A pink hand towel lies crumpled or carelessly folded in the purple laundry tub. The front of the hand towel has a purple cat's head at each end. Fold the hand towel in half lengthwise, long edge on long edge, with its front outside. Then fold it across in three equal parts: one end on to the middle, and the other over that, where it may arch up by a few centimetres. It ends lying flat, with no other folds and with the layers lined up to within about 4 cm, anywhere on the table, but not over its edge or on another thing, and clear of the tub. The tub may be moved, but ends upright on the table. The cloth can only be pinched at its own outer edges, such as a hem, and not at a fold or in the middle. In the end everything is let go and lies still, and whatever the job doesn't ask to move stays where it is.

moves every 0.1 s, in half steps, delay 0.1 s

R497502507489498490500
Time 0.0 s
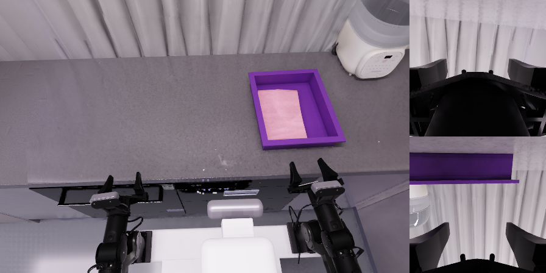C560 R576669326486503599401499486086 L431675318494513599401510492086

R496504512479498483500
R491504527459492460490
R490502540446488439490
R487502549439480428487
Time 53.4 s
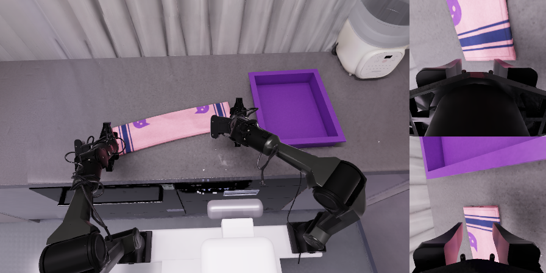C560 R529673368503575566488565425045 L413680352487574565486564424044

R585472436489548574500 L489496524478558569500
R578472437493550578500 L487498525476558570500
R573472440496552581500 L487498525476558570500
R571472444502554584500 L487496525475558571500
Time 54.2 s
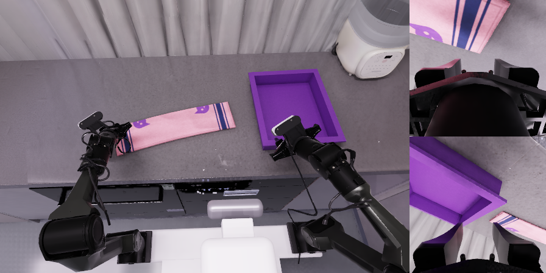C560 R564663343486569571410521462045 L410681360472575560414507450048

R528474489518538557500 L487538513483532547500
R505480508514522536500 L492550505490518528500
R491486520511510524500 L496556500494510513500
R484488527508502516500 L496534498497504507500
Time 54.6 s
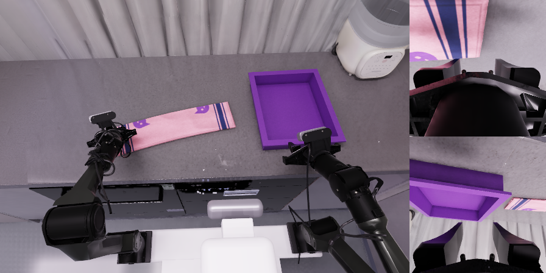C560 R569661338486563576403506478045 L409687362467574559408489463048

R482490528508500512500 L493514497
R481490529508500512500 L490500495499498506500
R481488529508500512500 L488496493497498507500
R483488525507500510500 L489498490497498507500
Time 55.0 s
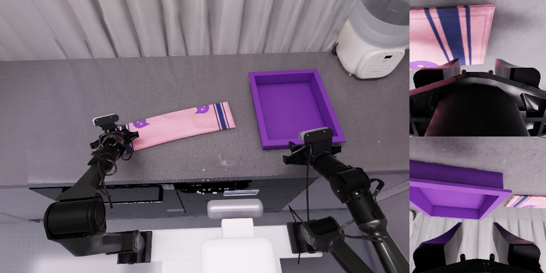C560 R569661339486561578402504479045 L410690363468573560407489465048

R486492519504498507500 L489498490496498505500
R492494513 L490498492496498505500
R495494508 L491498494
R500494504 L494498494
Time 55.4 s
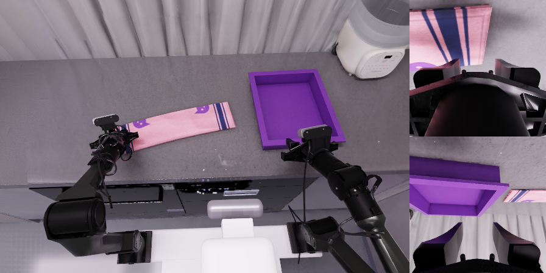C560 R567660341483559579402500479045 L409690362467574559407487465048

R502496503 L496496498
R501496502 L497496499
R501496502 L500496500
L500496500
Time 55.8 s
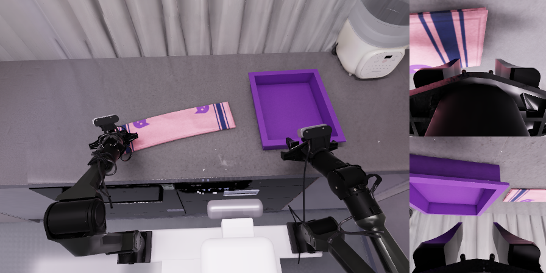C560 R567660341483559579402500478045 L409691362466574558408486465048

hold
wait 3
L500506500
L500512500
L500514500
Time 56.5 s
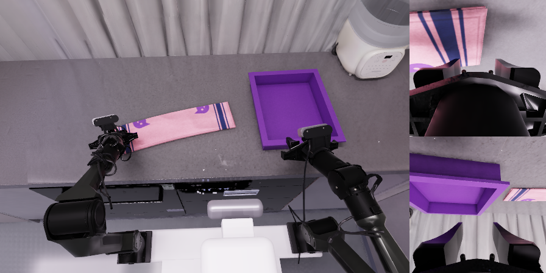C560 R567659341483559579402501478045 L408690362466573559408486464048

L500520500500500500500
L503524501
L503526501
L503528501498500501500
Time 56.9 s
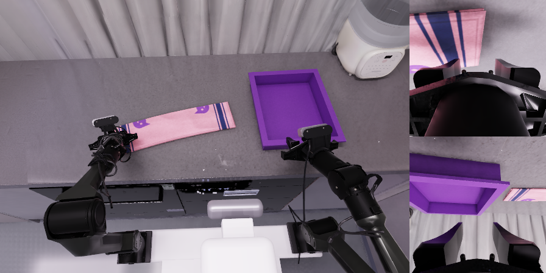C560 R567659341483559579402501478045 L408691362465572559408485464048

L503530498
L503528498
L506528498
L506530498
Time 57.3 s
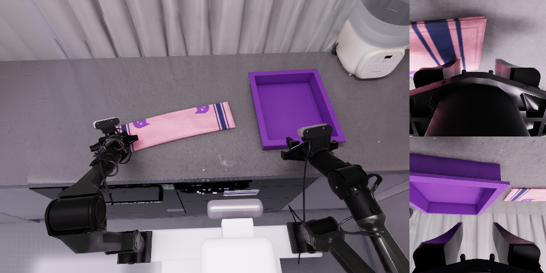C560 R567659341483559579402501478045 L408694362464572560408485463048

L505530497
L503530498
L503534493494500499500
L502536492493500497500
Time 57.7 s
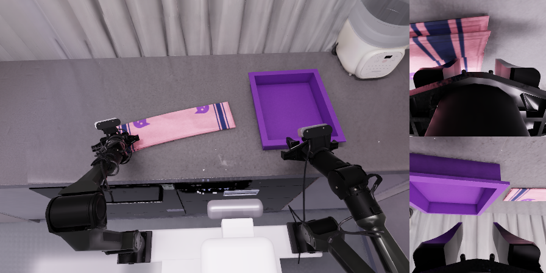C560 R567659341483559579402501478045 L409695363466571562407487465048

L500540488493498497500
L496542486492498498500
L500500500500500500500
L500500500500500500500
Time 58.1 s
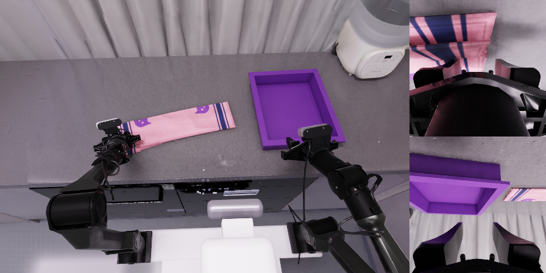C560 R567659341483559579402501478045 L410696364468570564407489466048

L498504497
L495506496
L495506496498496501460
L495506496498496501460
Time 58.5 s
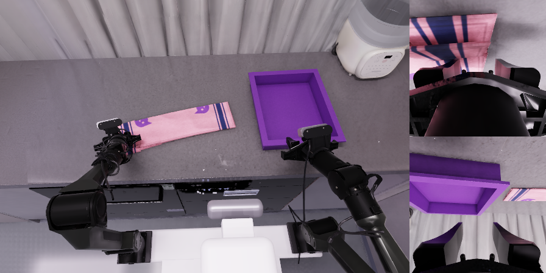C560 R567659341483559579402501478045 L410696364469570564406489467035

L492506495498496501465
L492506495498496501481
L495514492493500504484
L495512492495500503488
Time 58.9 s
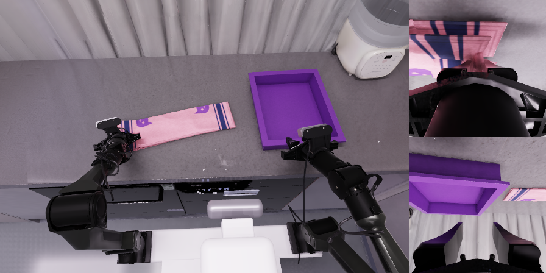C560 R567659341483559579402501478045 L410695365469569565407491465012

L494508494497500502488
L495504496498498501488
L499502498
hold
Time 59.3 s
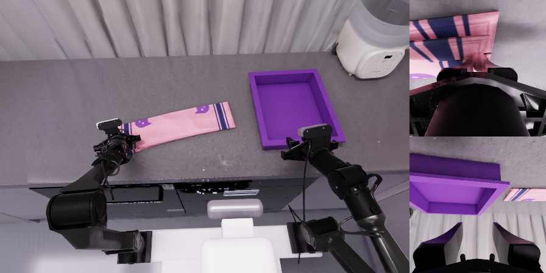C560 R567659341483559579402501478045 L409696364468570564407488466012

hold
hold
hold
hold
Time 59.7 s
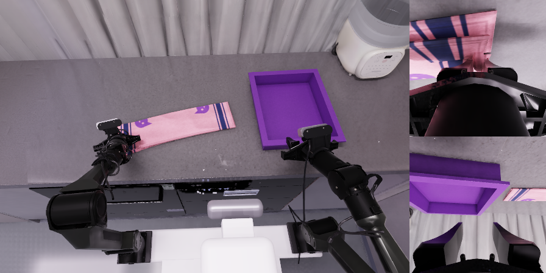C560 R567659341483559579402501478045 L409696364468570564407488466012

L504488502
L507476503500498504490
L513452506499498506490
L520428509500498507490
